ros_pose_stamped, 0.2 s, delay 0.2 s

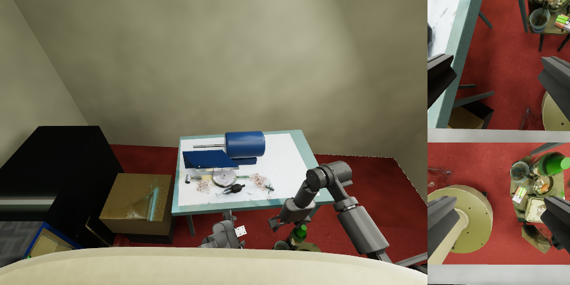R 437 -265 83, 0 0 -100, 18 -98 0, 78. L 425 -81 78, 45 -34 -83, -88 -34 -34, 78. Base. Camera 115 -2 894, 69 3 -72, 3 -100 -1
right_pose: {position: {x: 0.4372, y: -0.2653, z: 0.0834}, orientation: {x: -0.996, y: -0.089, z: 0.000, w: 0.002}}
right_gripper: {position: 0.0776}
left_pose: {position: {x: 0.4250, y: -0.0810, z: 0.0782}, orientation: {x: -0.762, y: 0.576, z: -0.295, w: 0.003}}
left_gripper: {position: 0.0776}
base: {forward: 0.0000, left: 0.0000, turn_left: 0.000}

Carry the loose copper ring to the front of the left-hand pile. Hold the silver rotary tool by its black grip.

left_pose: {position: {x: 0.4250, y: -0.0808, z: 0.0781}, orientation: {x: -0.763, y: 0.576, z: -0.295, w: 0.003}}
base: {forward: 0.0192, left: 0.0000, turn_left: 0.000}
